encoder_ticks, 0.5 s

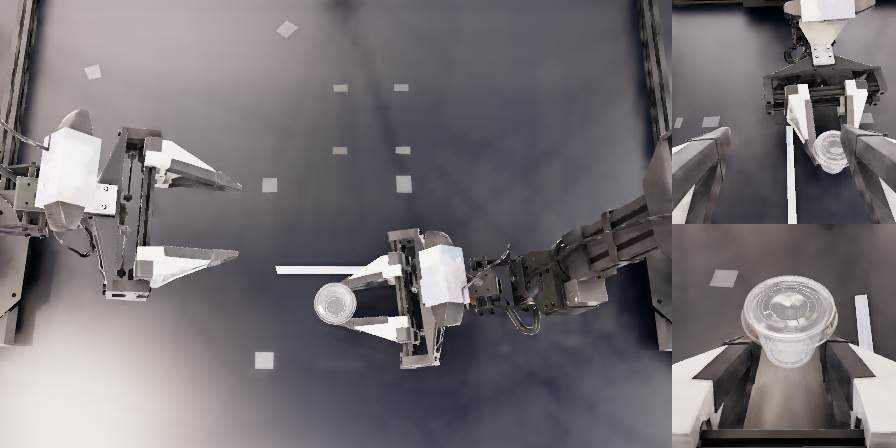R joints 6 31 50 2 -64 -2, -43 -8 30, -8 95 -29, 100 9 1, 31. L joints 1 -25 64 3 -20 -2, 8 102 201, 0 -94 -33, -100 0 0, 59. Camera -171 -6 814, 28 1 -96, 1 -100 -1
2117,2401,2614,2069,1320,2030,31,2060,1762,2774,2081,1826,2023,59

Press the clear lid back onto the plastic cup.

2119,2425,2620,2066,1316,2034,24,2065,1728,2819,2098,1817,2010,60
